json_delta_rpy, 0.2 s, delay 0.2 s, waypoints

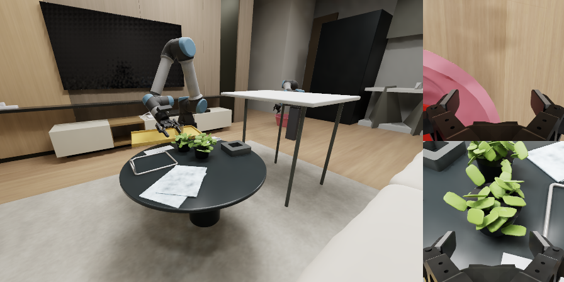R 441 -1134 530, 72 26 -64, 34 -94 0, 85. L -689 1307 242, -50 -2 -87, -87 -1 50, 85. Camera 1373 -1480 838, -79 51 -34, 55 84 0

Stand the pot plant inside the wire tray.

{"right": {"position": {"x": 15.8, "y": 2.5, "z": -15.7}, "rotation": {"roll": -0.1, "pitch": 0.2, "yaw": 0.7}}, "left": {"position": {"x": 0.0, "y": -0.5, "z": -0.2}, "rotation": {"roll": 0.0, "pitch": 0.1, "yaw": -0.3}}}
